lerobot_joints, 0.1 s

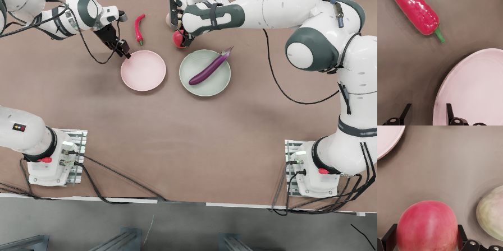R joints 37 46 9 -88 12 145 -64, 509 32 45, -3 31 -95, 99 12 0, 75. L joints -8 19 -12 -134 -34 141 35, 419 282 39, -22 -37 -90, -41 -81 43, 46. Camera -178 -19 1064, 27 1 -96, 4 -100 1
{"right_j1.pos": 37.5, "right_j2.pos": 46.0, "right_j3.pos": 9.1, "right_j4.pos": -88.3, "right_j5.pos": 11.9, "right_j6.pos": 145.0, "right_j7.pos": -63.5, "right_grip.pos": 84, "left_j1.pos": -8.4, "left_j2.pos": 19.3, "left_j3.pos": -12.2, "left_j4.pos": -134.1, "left_j5.pos": -34.1, "left_j6.pos": 141.4, "left_j7.pos": 35.4, "left_grip.pos": 51}

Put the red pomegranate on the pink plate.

{"right_j1.pos": 38.8, "right_j2.pos": 41.1, "right_j3.pos": 10.0, "right_j4.pos": -90.3, "right_j5.pos": 10.9, "right_j6.pos": 142.0, "right_j7.pos": -62.2, "right_grip.pos": 39, "left_j1.pos": -11.9, "left_j2.pos": 17.3, "left_j3.pos": -9.1, "left_j4.pos": -130.4, "left_j5.pos": -26.9, "left_j6.pos": 139.5, "left_j7.pos": 17.9, "left_grip.pos": 52}
